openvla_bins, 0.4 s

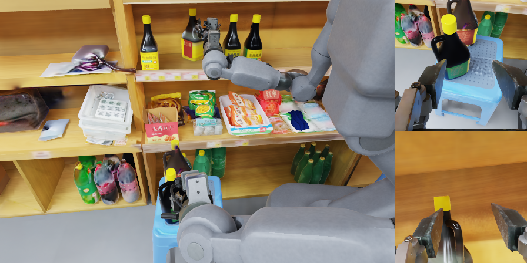R 37 -494 1144, -10 -82 57, 100 -7 7, 57. L -25 166 709, -15 -1 99, 98 -12 14, 51. Camera 870, -1 -79 -61

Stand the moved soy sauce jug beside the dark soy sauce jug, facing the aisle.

95 108 157 126 151 147 169 128 128 128 128 128 128 151
